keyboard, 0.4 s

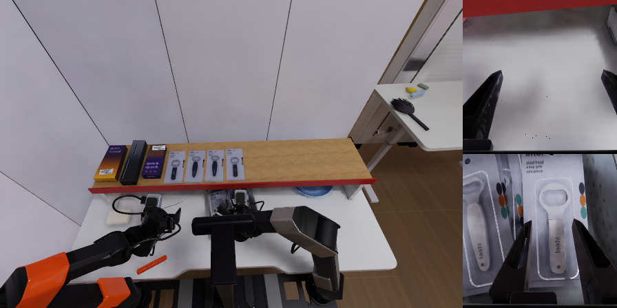R 24 786 375, 1 68 73, 100 1 -3, 35. L -239 701 333, 4 58 81, 100 0 -5, 92. Camera 840, -1 77 64, 100 1 0

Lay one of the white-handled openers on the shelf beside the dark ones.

R> f21 w2 k1 e1 x5
